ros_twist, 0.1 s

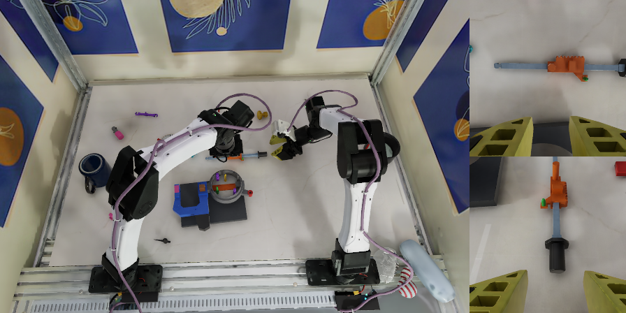R 397 -142 53, -3 81 -59, 100 3 -1, 39. L 356 14 111, 32 -3 -95, 5 -100 5, 26. Camera -175 -7 977, 51 0 -86, -3 -100 -1

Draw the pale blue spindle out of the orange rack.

right_twist: {linear: {x: 0.000, y: 0.000, z: 0.000}, angular: {x: 0.00, y: 0.00, z: 0.00}}
right_gripper: {position: 0.040}
left_twist: {linear: {x: 0.023, y: -0.015, z: -0.022}, angular: {x: -0.06, y: 0.10, z: -0.01}}
left_gripper: {position: 0.026}
